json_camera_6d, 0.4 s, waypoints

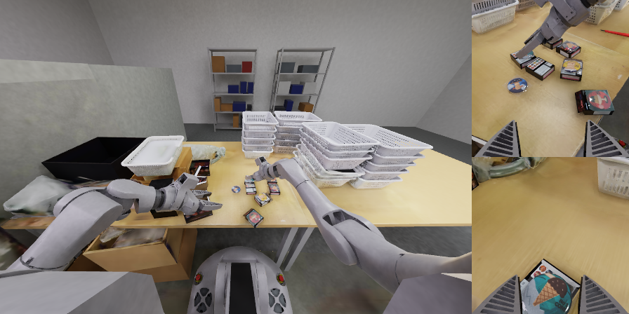R 106 134 907, -34 25 91, 88 -25 40, 69. L -98 193 592, 57 27 77, 66 41 -63, 77. Base. Camera 652, 0 -84 -54
{"right": {"position": [0.106, 0.134, 0.907], "rotation": [-0.326, -0.936, 0.135, 0.883, -0.250, 0.397], "gripper": 0.069}, "left": {"position": [-0.098, 0.193, 0.592], "rotation": [0.483, -0.874, -0.057, 0.662, 0.406, -0.630], "gripper": 0.077}, "base": [0.000, 0.000, 0.000]}

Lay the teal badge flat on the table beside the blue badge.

{"right": {"position": [0.105, 0.136, 0.908], "rotation": [-0.328, -0.935, 0.135, 0.882, -0.252, 0.398], "gripper": 0.064}, "left": {"position": [-0.098, 0.193, 0.592], "rotation": [0.483, -0.874, -0.057, 0.662, 0.407, -0.629], "gripper": 0.078}, "base": [0.000, 0.000, 0.000]}
